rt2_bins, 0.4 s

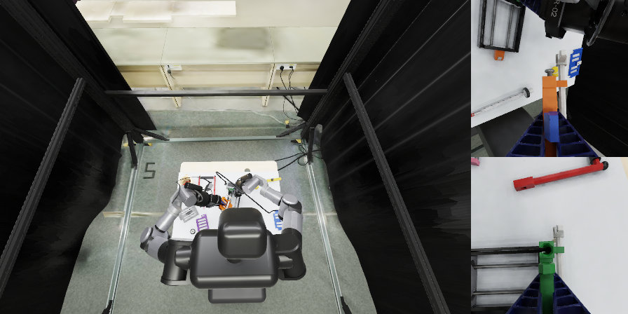R 399 -1 70, 10 48 -87, 98 -20 0, 12. L 263 59 248, 0 -67 -74, 13 -73 67, 12. Camera 40 -1 1440, 42 -1 -91, -2 -100 1

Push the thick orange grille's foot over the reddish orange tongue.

0 128 128 128 128 128 128 255 122 117 127 145 71 46 255
